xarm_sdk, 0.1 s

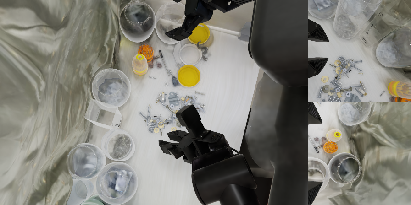R 267 -240 268, 56 5 -83, 14 -99 3, 103. L 168 84 126, 54 -3 -84, -52 -80 -30, 32. Camera 183 169 1049, 6 -20 -98, -96 -29 0
right.set_servo_cartesian([267.0, -240.4, 267.6, 177.9, -34.0, 9.0])
right.set_gripper_position(850)
left.set_servo_cartesian([167.9, 84.3, 125.8, -160.4, -26.8, -41.8])
left.set_gripper_position(263)

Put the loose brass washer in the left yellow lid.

left.set_servo_cartesian([168.4, 67.2, 108.6, -164.1, -21.1, -44.9])
left.set_gripper_position(250)
